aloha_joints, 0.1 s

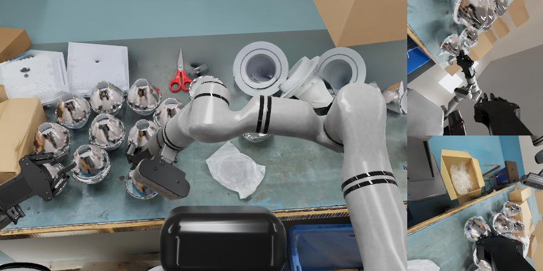R joints 95 91 -135 -77 -93 -60 100, 337 153 116, 16 49 -86, 27 81 52, 5. L joints 9 -93 61 75 36 102 -234, 259 249 273, 42 -88 24, 60 46 65, 16. Camera -82 12 879, 55 -1 -84, -2 -100 0
[0.158, -1.618, 1.060, 1.306, 0.622, 1.776, -4.080, 0.24, 1.665, 1.597, -2.358, -1.341, -1.620, -1.046, 1.744, 0.07]

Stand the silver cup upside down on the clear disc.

[0.158, -1.618, 1.060, 1.306, 0.622, 1.776, -4.080, 0.25, 1.661, 1.602, -2.363, -1.339, -1.622, -1.046, 1.744, 0.00]
